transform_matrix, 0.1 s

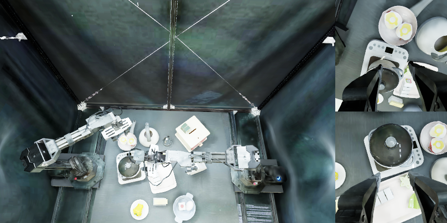R 16 128 196, 2 61 -79, 100 -4 0, 41. L 154 254 202, -1 0 -100, 58 -82 -1, 40. Camera -196 14 1241, 44 0 -90, 2 -100 2
right matrix: 0.031 0.999 0.025 0.016 0.789 -0.040 0.613 0.128 0.614 0.000 -0.789 0.196; gripper: 0.041
left matrix: 0.818 0.576 -0.009 0.154 0.576 -0.818 0.005 0.254 -0.004 -0.009 -1.000 0.202; gripper: 0.040

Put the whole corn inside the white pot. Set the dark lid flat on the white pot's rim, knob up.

done
